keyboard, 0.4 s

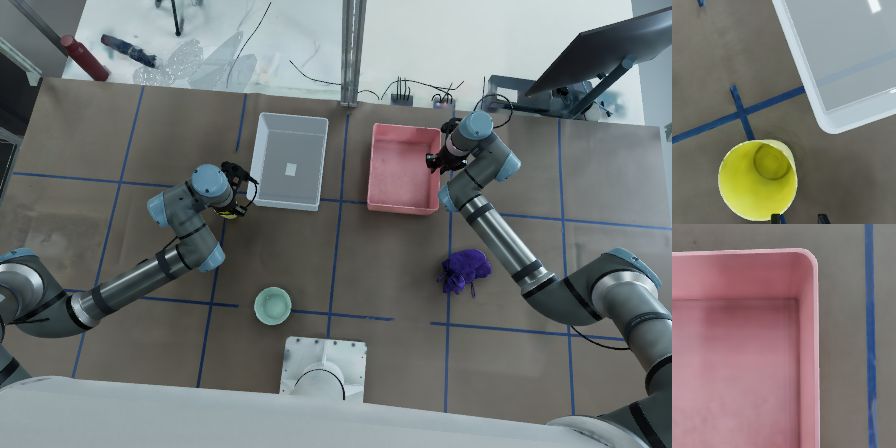R 342 1205 491, -9 100 0, 99 9 -10, 29. L -338 1166 343, -12 99 5, 89 13 -43, 29. Camera 1313, 0 97 24, 100 0 0

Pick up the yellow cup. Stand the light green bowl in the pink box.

R> a84 r23 s57 k2 e13 l2
